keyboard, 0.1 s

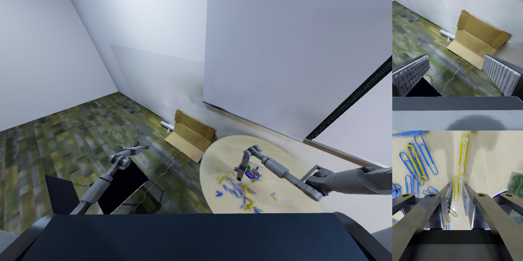R 342 885 354, 11 99 -6, 60 -2 80, 17. L -432 720 554, 3 65 76, 100 -3 -1, 81. Base. Camera 904, 0 70 71, 100 1 0

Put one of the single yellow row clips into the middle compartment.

R> f1 x1
